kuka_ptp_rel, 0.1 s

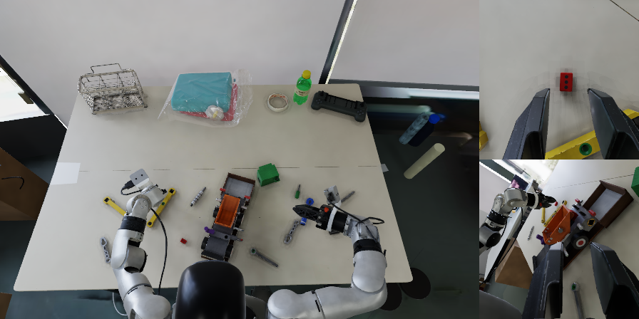R joints -64 -95 84 20 110 29 71, 286 -218 160, 43 86 -26, 48 -46 -74, 23. L joints -58 43 -30 37 -106 39 65, 396 249 29, 40 29 -87, 59 -81 0, 33. Camera -5 -37 995, 48 -2 -88, -3 -100 1

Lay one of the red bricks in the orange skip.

R: GRIP(22.2)
L: PTP_REL {A1 -0.16, A2 -0.52, A3 0.86, A4 1.06, A5 1.65, A6 0.35, A7 -0.55}
L: GRIP(32.0)
